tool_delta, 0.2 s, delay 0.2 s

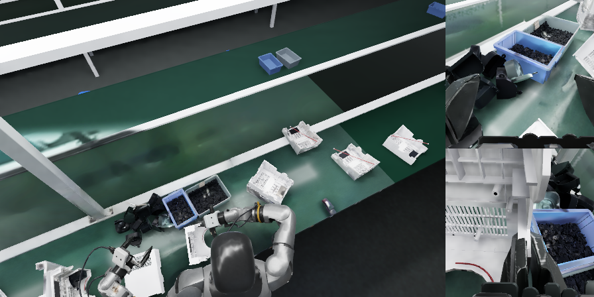R -119 1028 328, -89 44 -8, -24 -32 92, 3. L -330 987 241, 42 25 87, 91 -2 -42, 82. Camera 1154, -1 82 57, 100 2 0

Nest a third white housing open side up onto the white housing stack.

R513525440504485426497 L500500500
